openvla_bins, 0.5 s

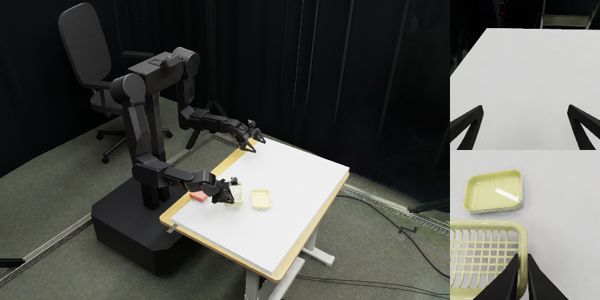R 29 219 1735, 65 56 51, -3 69 -72, 10. L 176 -20 2071, 77 60 -20, -55 47 -69, 99. Camera 1225, 0 -83 -56

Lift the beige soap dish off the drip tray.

123 145 141 100 128 128 0 128 128 128 128 128 128 254
